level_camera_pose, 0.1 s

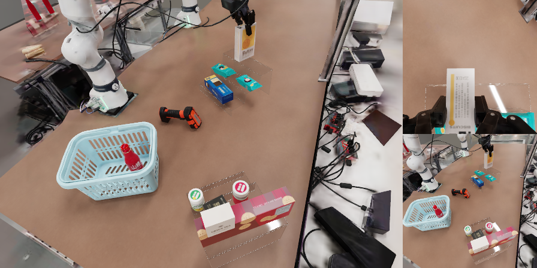R 144 456 1007, 21 97 14, 55 0 -84, 33. Camera 738, -9 75 66, 99 12 0
R536614502521597514555500416033

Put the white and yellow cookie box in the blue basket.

R536605502521597514555500416034
